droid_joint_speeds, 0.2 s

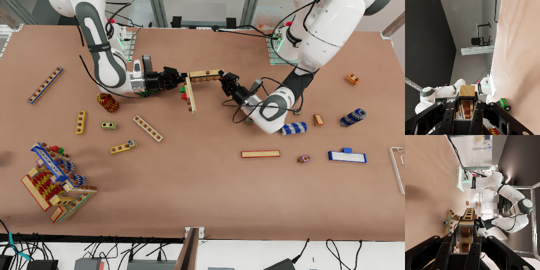R joints 67 20 -37 -141 109 94 114, 325 -62 212, -21 97 -12, -4 12 99, 31. L joints -13 40 -10 -113 -67 81 -113, 295 101 193, -74 -67 5, 3 -11 -99, 32. Camera 839 24 935, -32 0 -95, -1 100 0

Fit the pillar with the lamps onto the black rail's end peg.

[0.01, 0.01, 0.01, 0.01, 0.03, 0.01, 0.00, 1.00, 0.00, 0.00, 0.00, 0.00, 0.00, 0.00, 0.00, 1.00]
